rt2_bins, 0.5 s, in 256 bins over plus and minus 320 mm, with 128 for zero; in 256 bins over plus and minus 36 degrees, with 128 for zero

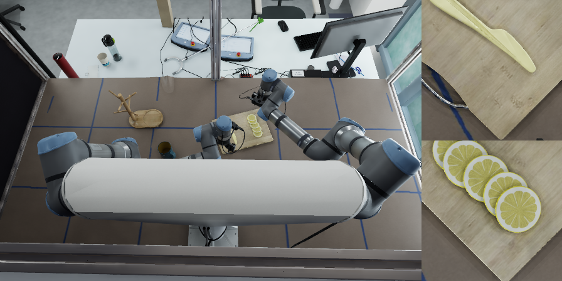R 724 -298 60, -1 0 -100, 49 87 0, 78. L 437 -53 64, 0 0 -100, -49 -87 0, 79. Camera -189 -13 1516, 42 2 -91, 1 -100 -2

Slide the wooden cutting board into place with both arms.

0 128 128 122 128 128 128 30 128 128 122 128 128 128 24
